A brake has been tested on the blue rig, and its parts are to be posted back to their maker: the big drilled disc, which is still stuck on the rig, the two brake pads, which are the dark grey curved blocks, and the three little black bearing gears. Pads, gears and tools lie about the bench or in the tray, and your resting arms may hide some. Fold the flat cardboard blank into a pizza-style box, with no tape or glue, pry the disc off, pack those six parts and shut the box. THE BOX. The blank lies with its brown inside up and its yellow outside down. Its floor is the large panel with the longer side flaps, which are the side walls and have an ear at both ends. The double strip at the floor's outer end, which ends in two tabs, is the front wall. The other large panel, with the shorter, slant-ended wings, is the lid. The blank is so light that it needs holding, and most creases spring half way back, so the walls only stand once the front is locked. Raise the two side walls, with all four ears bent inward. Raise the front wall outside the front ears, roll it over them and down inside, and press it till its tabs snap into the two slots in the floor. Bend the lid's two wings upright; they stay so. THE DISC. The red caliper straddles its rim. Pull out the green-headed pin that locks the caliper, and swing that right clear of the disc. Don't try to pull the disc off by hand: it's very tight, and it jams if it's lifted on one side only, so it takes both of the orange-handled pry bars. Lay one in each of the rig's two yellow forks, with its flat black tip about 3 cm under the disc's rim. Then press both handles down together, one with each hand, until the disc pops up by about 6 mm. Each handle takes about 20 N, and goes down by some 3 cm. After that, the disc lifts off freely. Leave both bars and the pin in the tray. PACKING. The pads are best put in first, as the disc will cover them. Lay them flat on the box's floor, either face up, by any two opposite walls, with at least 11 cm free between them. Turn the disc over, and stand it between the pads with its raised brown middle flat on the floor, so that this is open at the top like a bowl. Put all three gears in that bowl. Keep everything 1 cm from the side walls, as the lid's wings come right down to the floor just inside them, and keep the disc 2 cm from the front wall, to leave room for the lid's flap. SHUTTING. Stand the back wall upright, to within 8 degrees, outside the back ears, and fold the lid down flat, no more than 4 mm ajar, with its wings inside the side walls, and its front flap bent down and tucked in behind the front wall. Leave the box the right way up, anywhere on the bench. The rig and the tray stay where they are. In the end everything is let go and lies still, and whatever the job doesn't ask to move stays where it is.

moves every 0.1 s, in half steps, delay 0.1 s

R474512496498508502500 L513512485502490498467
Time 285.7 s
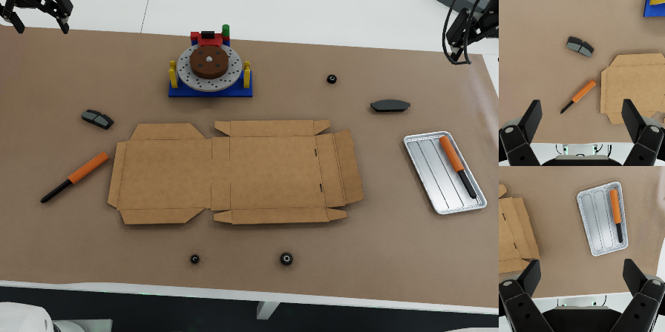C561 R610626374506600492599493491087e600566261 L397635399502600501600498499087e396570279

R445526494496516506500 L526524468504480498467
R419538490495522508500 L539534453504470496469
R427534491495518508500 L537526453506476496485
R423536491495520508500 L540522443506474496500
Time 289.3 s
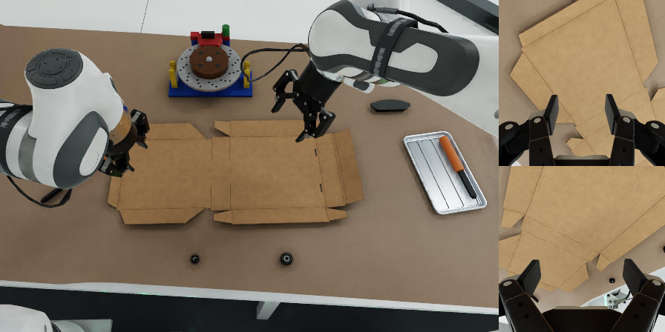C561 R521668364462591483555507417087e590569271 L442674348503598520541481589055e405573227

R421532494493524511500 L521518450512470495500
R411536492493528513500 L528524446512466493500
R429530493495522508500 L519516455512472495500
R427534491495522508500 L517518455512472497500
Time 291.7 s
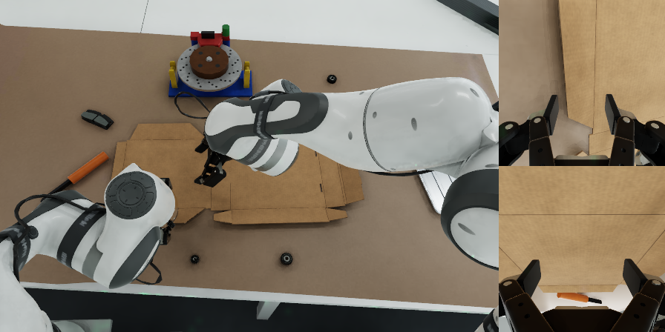C561 R469702357441580496504498400087e572584291 L457702326497596529498471596055e414578220

R482516507502502506500 L499498508
R484516507502500506500 L498496506
R484516507 L500496504
R485518509 L502496502
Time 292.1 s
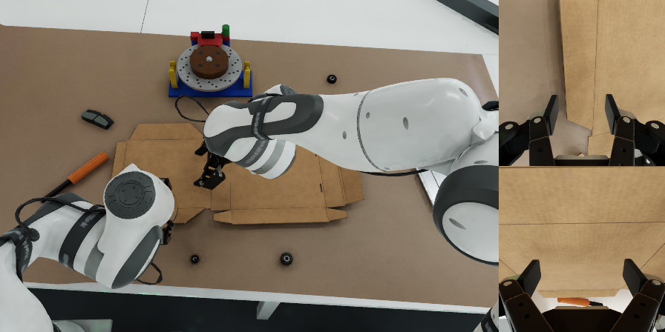C561 R469705357440580496503498400087e571585293 L457702327497596529497471596055e415578220

R485514509504500506500 L502496502
R485510509504500506500 L500496500
R485504509
R487500509 L496498500
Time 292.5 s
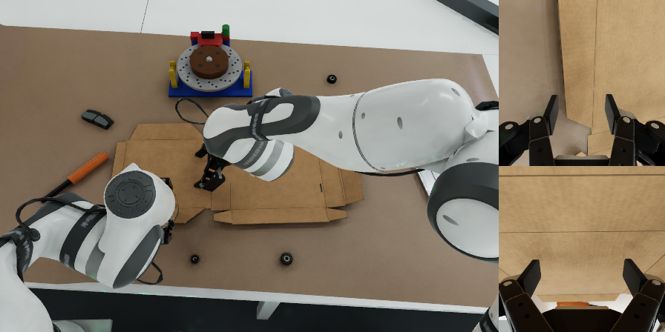C561 R469708357440580496504498400087e571586294 L457702327498596529497471596055e415578220

R487498509 L496498500
R489496509 L496498500
R490498507 L496498500
R494500504 L496498500
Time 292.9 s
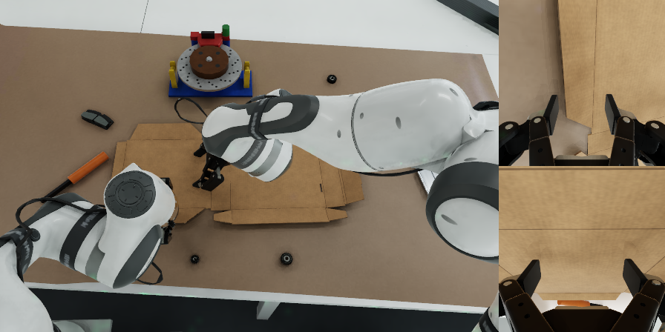C561 R468707358439579497504499400087e570587294 L457702327498596529497471596055e415578220

R496502504 L496498500
L496498500
hold
hold
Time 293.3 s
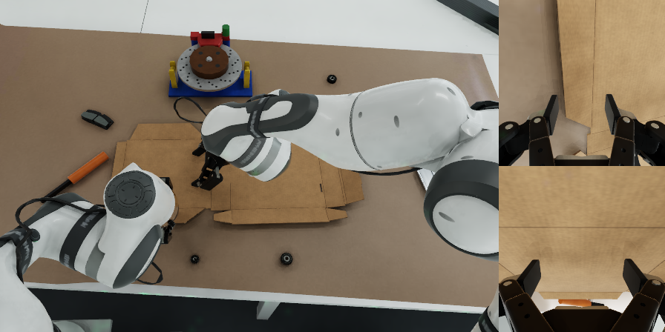C561 R467708359438579498504500400087e570588295 L457702327498596529497471596055e415578220

L496500498
L496502496
L496502496
L498502496
hold
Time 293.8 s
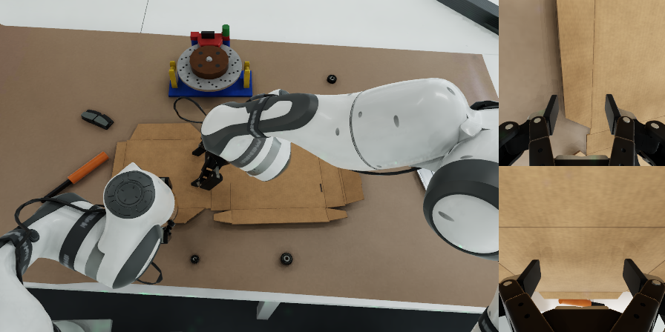C561 R467708359438579498504500400087e570588295 L457702327497596529497471596055e415578219

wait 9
R504506502 L500514500
R504514504 L500524500
R504516504 L500526502
R504518504 L502530506
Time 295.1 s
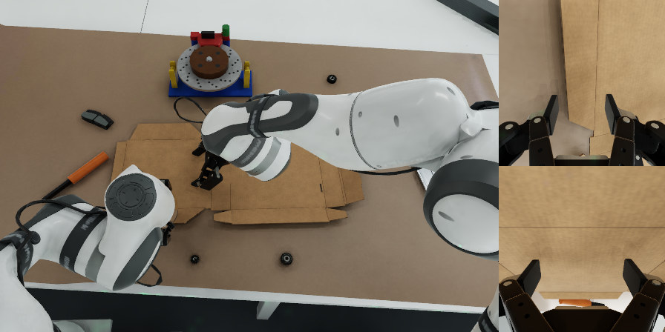C561 R467708359438579498504500400087e570588295 L456703326496596529498471596055e416579219

R502520504 L506532506
R502518504 L510530505
R500516504 L514530503498498494500e518482549
R500516504 L516530501495498492500e516480549
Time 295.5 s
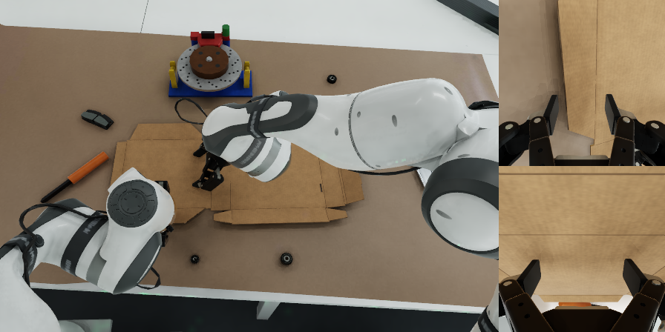C561 R467709359439579497504500400087e570588296 L454705327494595531499469595055e418579219

R498516504 L518528501495498492500
R498516504 L518526501495500492500
R498516504 L520524501495500492500
R496516504 L520524501495500492500
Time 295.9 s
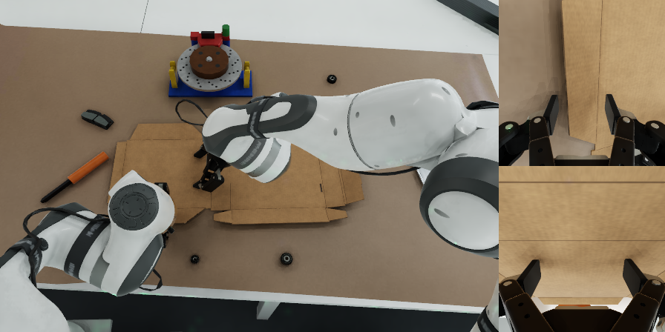C561 R468711359439579497504500400087e570589296 L454707327494595531498468595055e420579220

R496514504 L520524501493500492500
R496514504 L520524501493500492500
R496514504 L522522500495500492500
R496514504 L524520500495502492500
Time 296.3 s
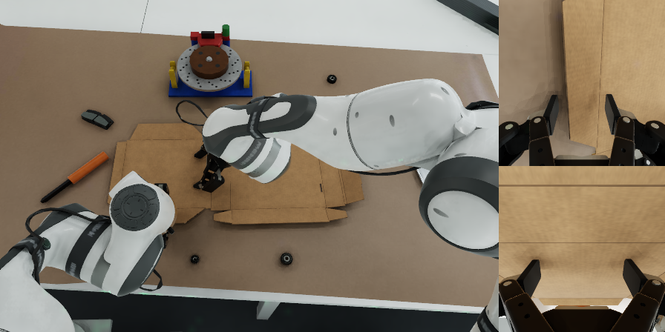C561 R468711359439579498504500400087e570589296 L454708327493595531498469595055e421579221

R496514504 L524518500495502492500
R496514504 L524516498495500490500
R496514504 L522516498495500490500
R496514504 L522516498495500490500
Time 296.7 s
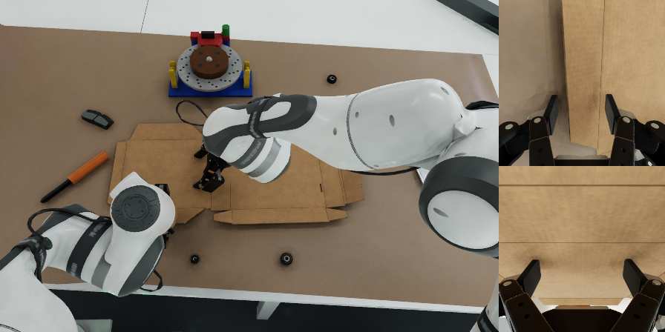C561 R468711359438579498504500400087e570589296 L454708328494595532498468595055e421579222

R498514504 L520516497493500492500e503482542
R498514502 L516518493492500495500e503486536
R498514502 L511516491492500497500
R500500500 L500500500500500500500
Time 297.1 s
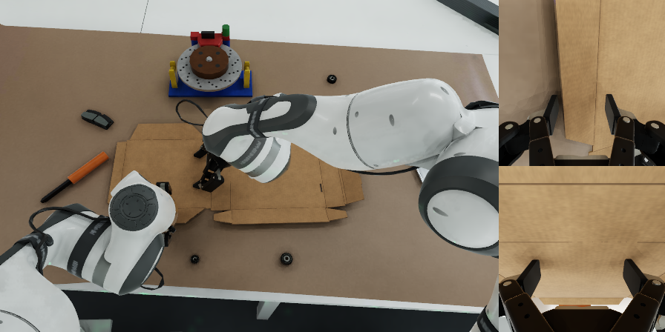C561 R468711359438579498504500400087e570589296 L455709329496594533497467594055e421578225

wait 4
R500510500 L503498490
R500522500 L509496481
R500532500 L509496481
R500542500 L507498483
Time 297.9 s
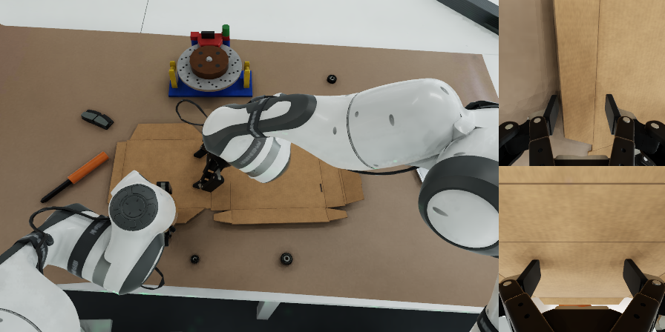C561 R467711359438579498504500400087e570589297 L456709329497594533497467594055e421578225

R500542500 L504498494496500500500
R500542500 L500498504490498499500
R502542500 L499498510490498499500
R502542498 L499498518490500501500e515498519
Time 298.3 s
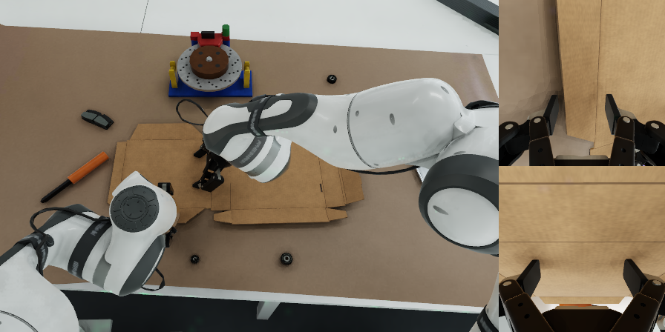C561 R467711359438578498503500400087e570589297 L456708329497595532497467595055e421577225

R502542498 L501500514492502501500e515500513
R502542498 L505500508494502500500
R502542498 L506498504
R504542496 L506494504
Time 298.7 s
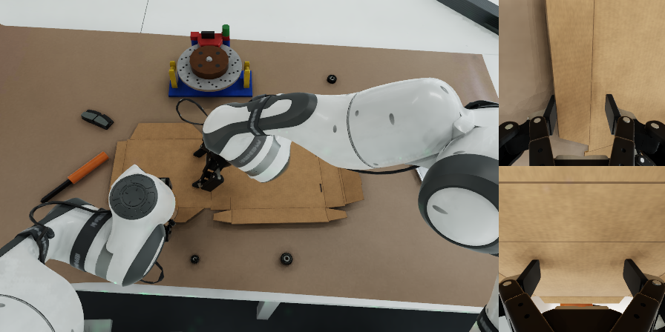C561 R467711360437578498503500400087e570590297 L455708331497595530497469595055e422577227

R504542496 L506492506
R504542496 L507490510
R504542496 L507488514
R504542496 L507486516
R504542494 L507484518
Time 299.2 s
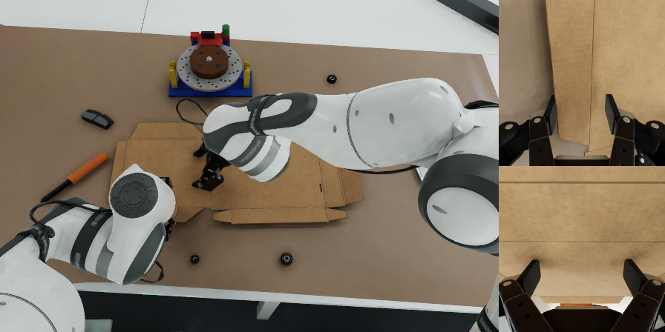C561 R467711360437578498503500400087e570590297 L455708331497595530497470595055e423577227

R504542494 L507482520
R503542492 L508478528e518508495
R503544492 L508474533e520508497
R503544490 L507474542
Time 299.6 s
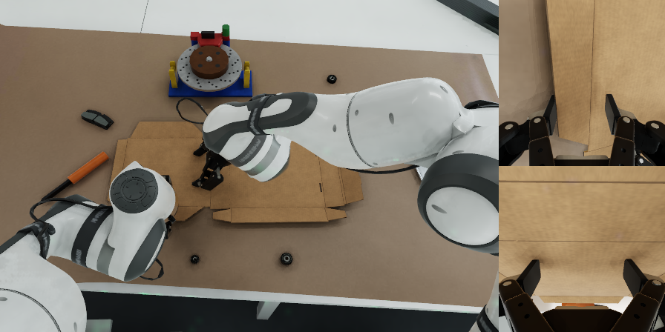C561 R467711360437578499503500400087e570590297 L455708332497596529497471596055e423577228

R500500500500500500500 L500500500
R500500500 L500500500
L502500496
hold
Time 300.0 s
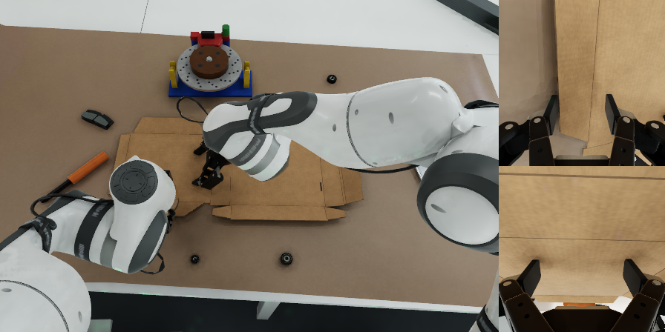C561 R467711361437578499502501400087e570590298 L456707334497596529497471596055e425577229

hold
Le496500498
R500508498 L498498502502506500500
R500516498 L498496504502510502500e500500498
R500524498 L498494504500510502500e500502494
R500532498 L496490504
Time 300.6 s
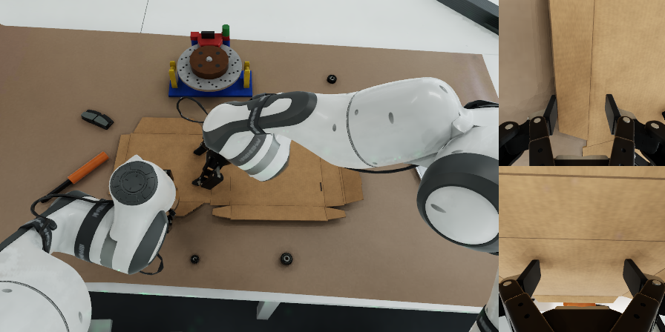C561 R467711361437578499502501400087e570590298 L456707335498595530500470596055e425577229

R500532498 L496486506
R500532498 L497482508
R502532496 L499478510
R502532496 L499476510
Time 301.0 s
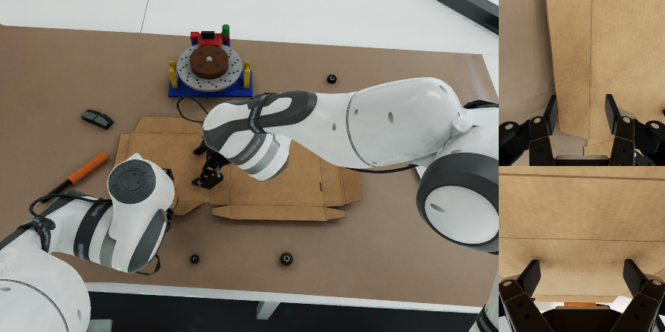C561 R467711361437577499502501400087e570590298 L456707335498596529502471596055e425577229

R504532494 L501472512
R504532494 L501470512
R504532494 L501466520
R504532494 L502460526e514518469
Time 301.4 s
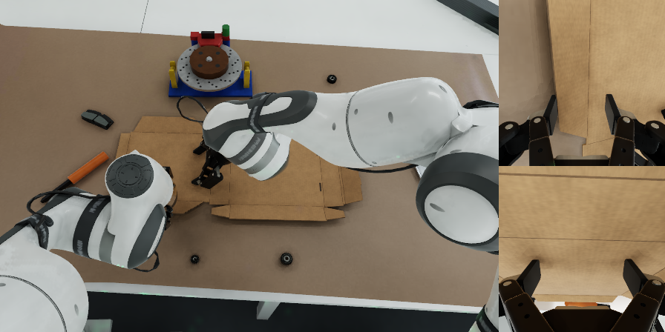C561 R467711362436577499502501400087e570590298 L455706336499596528501472596055e424577229

R504532494 L503462536e519516479
R504532494 L501464546
R503532492 L499468546
R503532492 L497476540
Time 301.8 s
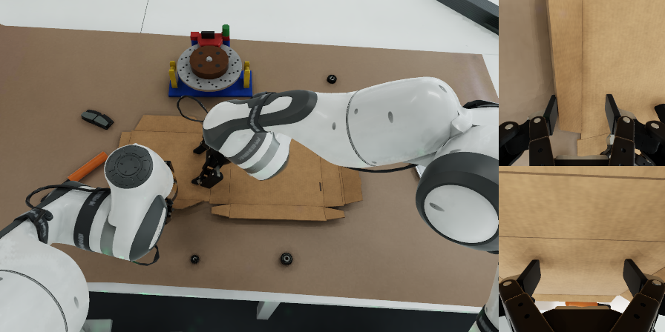C561 R467711362436577500502501400087e570590298 L456703339500596528502472596055e425577230

R503532492 L495486520490500495500
R503532490 L496494500475502488500
R503532490 L497500486460502479500
R503532492 L504506478452502471500
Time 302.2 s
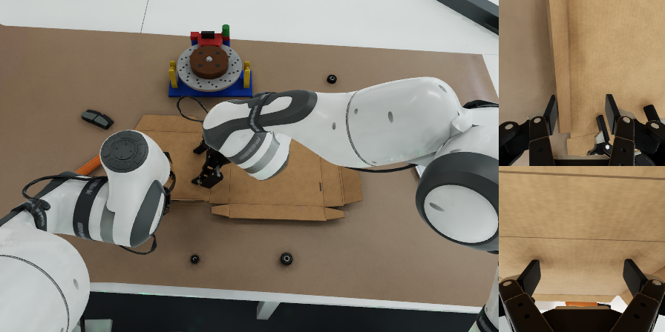C561 R467711362436577500502501400087e570590298 L455701342501597525501475597055e425576232

R503532492 L514514473448504468482
R503532492 L520520473450504467482
R503532492 L522518476460504473483
R503532492 L521512484473502480480
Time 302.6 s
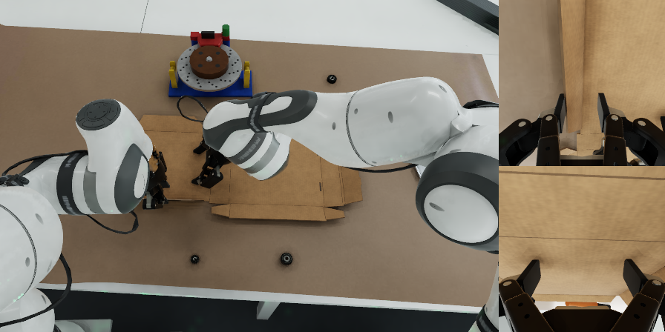C561 R467711362436577500502501400087e570590298 L453703339513599504501496600037e420572242

R503532492 L519504491483500487481
R503532492 L516498493489500493482
R503532492 L512494495494500496500
R503532492 L510494497496500496500
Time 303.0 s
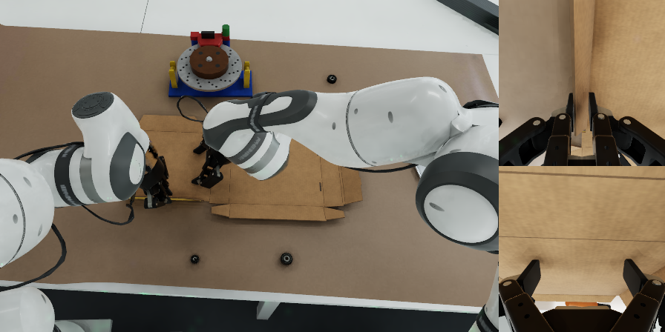C561 R467711362436577500502501400087e570590298 L455704338519598496501504600018e417570249

R503532492 L506494498
R503532492 L502496498
R503532492
R503532492
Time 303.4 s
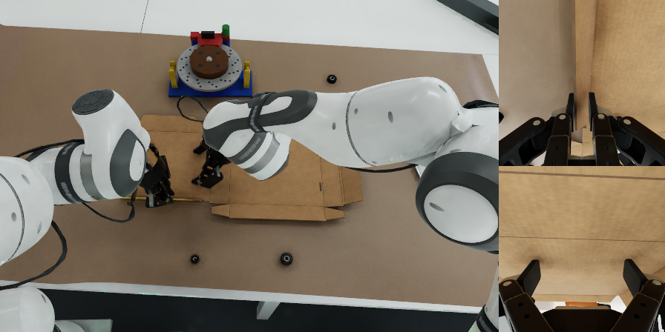C561 R467711362436577500502501400087e570590298 L456704338520598495501505600018e417570249

R503532492
R503532492
R503532492 L500502498500500500481
R503532492 L500502498500500500481
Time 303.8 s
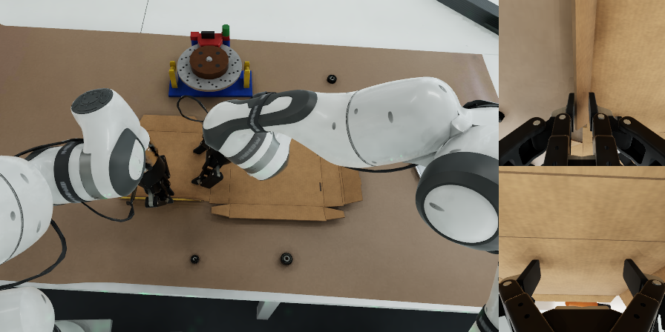C561 R467711362436577500502501400087e570590298 L456704338520598494501505600017e417570249

R503532492 L500502498500500500483
R505532492 L498504494498500502493
R505532492 L497506492
R505532492 L497506492
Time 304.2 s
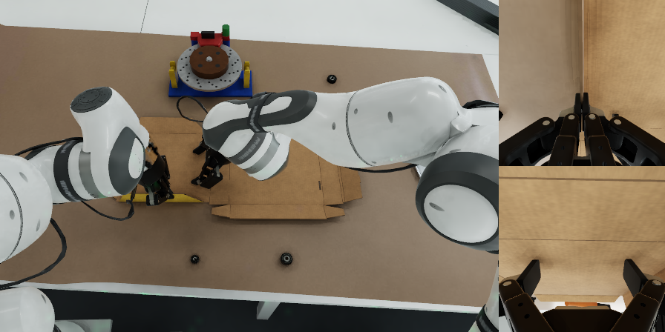C561 R466711362436577499502501400087e570591298 L456703339521598495501505600004e417570249

R505532492 L497506492
R505532492 L497506492
R505532492 L497506492
R505532492 L497506492
R505532492 L497506492
R505526492 L497506492
R505520492 L497506492
R505514492 L497506492
R505508492 L497506492
R505508492 L497506492
R505508492 L497506492
R505508492 L497506492
R505508492 L497506492
R505508492 L497506492
R505508492 L497506492
R505508492 L497506492
R505508492 L497506492
R505508492 L497506492
R505512492 L497506492498500502531
R505518492 L497506492498500502531
R505518492 L497478492498500502531
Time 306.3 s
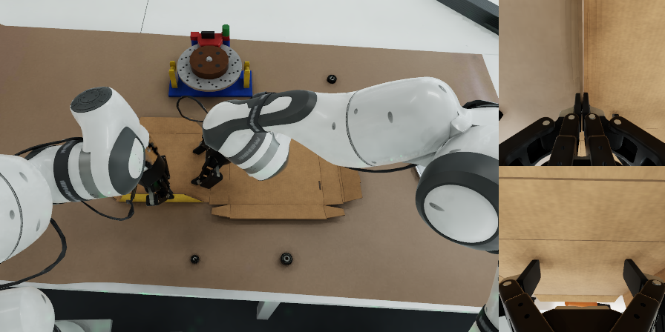C561 R466711362436577499502501400087e570591298 L456703338521598494501506600010e417570249

R505518492 L498444504502500502518
R505518492 L479426520506498502506
R505518492 L460414531510498501500
R505518492 L430428537514500505500
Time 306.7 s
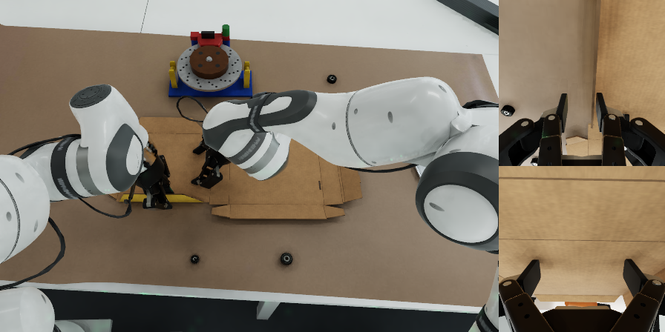C561 R466711362436577499502501400087e570591298 L455701336522597490501510599034e417570247

R505518492 L410446538515502507500
R505518492 L398464537515502507500
R505518492 L420476528512502505500
R505518492 L414480528510502505500
